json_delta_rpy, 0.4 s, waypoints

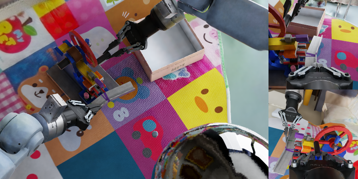R 525 -37 171, 1 87 -50, 94 15 29, 18. L 411 39 100, 22 -67 -71, -95 -32 1, 3. Camera 33 93 1113, 35 -15 -92, -40 -92 0

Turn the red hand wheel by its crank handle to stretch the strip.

{"right": {"position": {"x": 1.9, "y": -0.2, "z": 0.7}, "rotation": {"roll": 0.1, "pitch": -0.4, "yaw": -0.7}, "grip": 0.34}, "left": {"position": {"x": -0.2, "y": 0.1, "z": 0.4}, "grip": 0.00}}
